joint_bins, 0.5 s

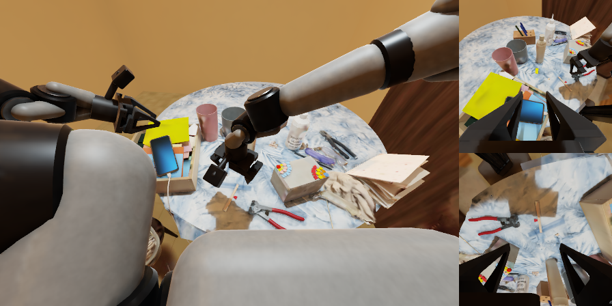R joints -99 25 -96 -116 11 23 -58, 347 47 158, 1 0 -100, 58 81 0, 89. L joints -31 121 -34 -127 75 -7 -49, 445 282 290, 43 -69 -58, -85 -53 0, 42. Torso joints 562. Base. Camera 66 61 540, 69 1 -72, -1 -100 -2

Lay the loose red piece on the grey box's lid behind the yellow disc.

138 121 117 154 66 36 130 176 128 128 128 128 128 128 128 117 128 128 128 128
